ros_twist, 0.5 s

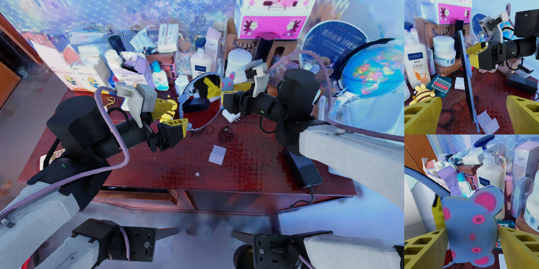R 402 -64 174, 63 73 -25, 69 -68 -24, 55. L 283 77 221, 60 -78 -18, -76 -62 20, 70. Camera 54 -3 556, 47 4 -88, 5 -100 -2

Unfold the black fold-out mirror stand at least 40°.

right_twist: {linear: {x: 0.001, y: 0.001, z: 0.000}, angular: {x: 0.00, y: 0.00, z: 0.00}}
right_gripper: {position: 0.014}
left_twist: {linear: {x: 0.000, y: 0.000, z: 0.001}, angular: {x: 0.00, y: 0.00, z: 0.00}}
left_gripper: {position: 0.070}
